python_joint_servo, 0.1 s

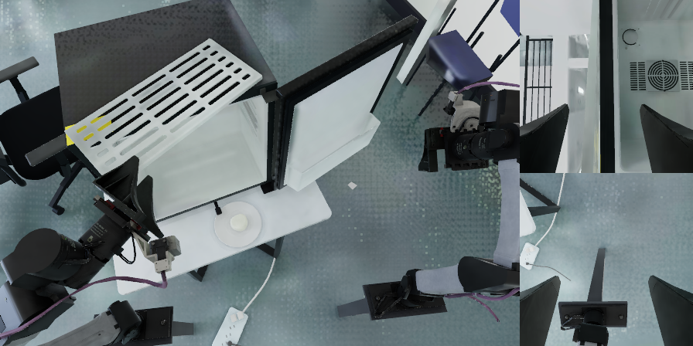R joints -12 85 110 -86 -6 -9, 278 -447 312, 48 0 -88, -2 -100 -1, 87. L joints -53 50 78 -28 -13 90, 222 226 493, 76 -65 -1, -1 1 -100, 70. Camera -46 41 965, 46 -5 -88, -10 -99 0
right.servo_j([-0.202, 1.492, 1.919, -1.506, -0.100, -0.162])
right.gripper.move(0.087)
left.servo_j([-0.930, 0.881, 1.367, -0.497, -0.224, 1.576])
left.gripper.move(0.070)

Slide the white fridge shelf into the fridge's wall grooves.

left.servo_j([-1.131, 0.971, 1.421, -0.427, -0.641, 1.585])
